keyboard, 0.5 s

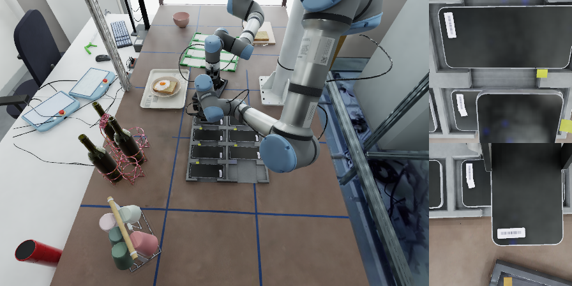R -15 895 999, 0 100 1, -100 0 6, 12. L -44 909 853, 2 94 34, -100 0 5, 76. Camera 995, -1 82 58, 100 1 0

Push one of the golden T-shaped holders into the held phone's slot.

R> s4 x1 L> x40
